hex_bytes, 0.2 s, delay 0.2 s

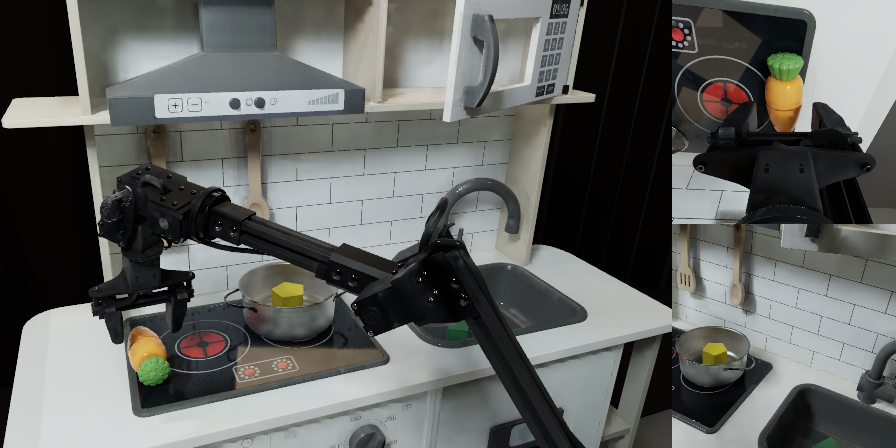R -187 325 526, -12 98 18, -88 -2 -48, 51. Camera 385, 1 37 93, 100 -3 0

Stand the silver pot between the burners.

7CB7057FC7D57AB6CA19B
